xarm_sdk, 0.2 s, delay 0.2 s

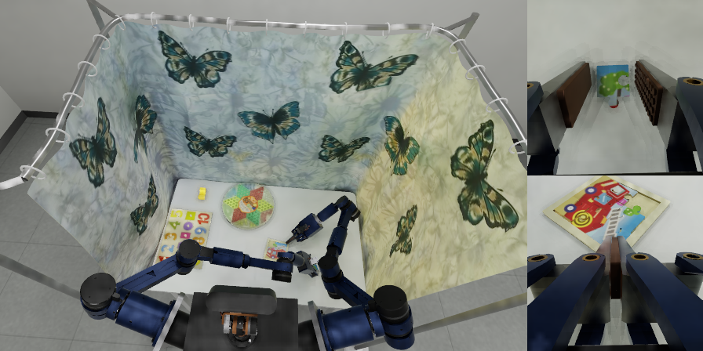R 409 -164 22, -38 67 -64, 87 49 0, 0. L 292 -283 22, 17 -49 -86, -95 -31 -1, 37. Camera -146 -44 1390, 57 2 -82, 6 -100 2
right.set_servo_cartesian([408.6, -163.9, 21.7, 179.8, -50.3, 119.6])
right.set_gripper_position(0)
left.set_servo_cartesian([292.3, -283.4, 21.6, -179.5, -31.0, -72.2])
left.set_gripper_position(421)

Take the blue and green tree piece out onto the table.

right.set_servo_cartesian([408.0, -165.6, 20.2, 180.5, -49.8, 119.1])
left.set_servo_cartesian([291.2, -284.8, 38.7, -179.5, -31.0, -72.2])
left.set_gripper_position(431)
